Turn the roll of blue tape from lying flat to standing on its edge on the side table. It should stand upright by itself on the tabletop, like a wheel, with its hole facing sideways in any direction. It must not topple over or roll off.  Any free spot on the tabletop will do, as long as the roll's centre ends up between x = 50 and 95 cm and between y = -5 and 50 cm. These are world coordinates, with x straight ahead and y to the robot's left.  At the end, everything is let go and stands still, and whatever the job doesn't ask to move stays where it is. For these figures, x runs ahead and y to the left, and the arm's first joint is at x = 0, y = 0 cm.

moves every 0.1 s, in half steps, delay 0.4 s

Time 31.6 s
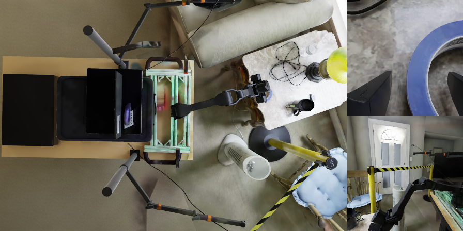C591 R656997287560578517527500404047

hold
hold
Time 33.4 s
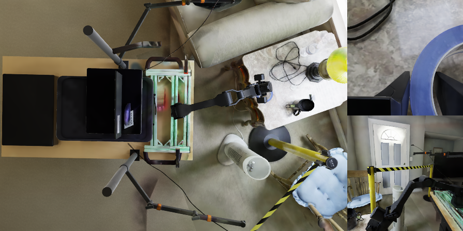C591 R658990287562577517511514402017

R532460464574570501490
R527468462576568501490
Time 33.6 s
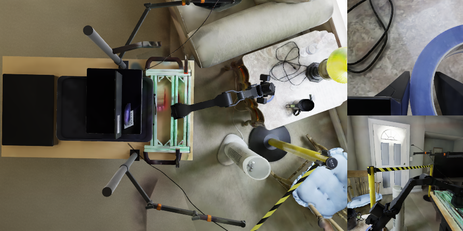C591 R663983285566573517482537409017

R521476459578566499490
R517482457578564497490
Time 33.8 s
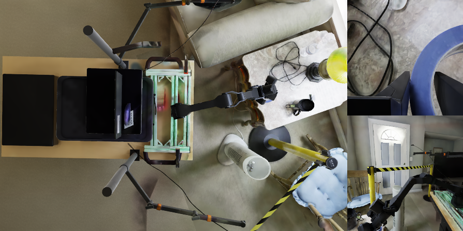C591 R666979283569570516465552422017

R511494459580562497490
R507502458580560495490
